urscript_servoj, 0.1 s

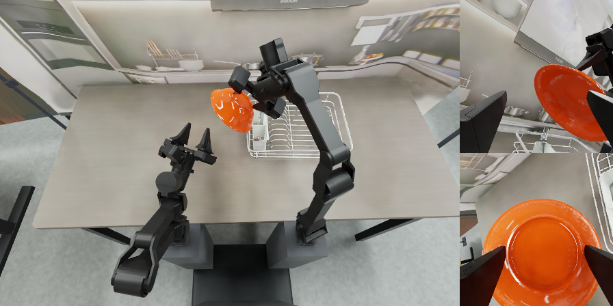R joints 24 97 115 -71 -18 50, 348 -11 325, 41 51 -76, -20 -76 -62, 73. L joints -9 50 5 70 13 -30, 271 137 278, 84 -37 40, -51 -77 38, 79. Camera -163 26 909, 48 2 -88, -1 -100 -2
servoj([0.4109, 1.6864, 2.0072, -1.2411, -0.3071, 0.8694]) # right
rq_move(40) # right
servoj([-0.1655, 0.8752, 0.0813, 1.2135, 0.2243, -0.5185]) # left
rq_move(21) # left

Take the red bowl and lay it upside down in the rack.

servoj([0.3057, 1.7033, 1.9729, -1.2080, -0.2470, 0.7195]) # right
rq_move(159) # right
servoj([-0.0551, 0.8595, 0.0743, 1.2050, 0.2188, -0.5161]) # left
rq_move(1) # left
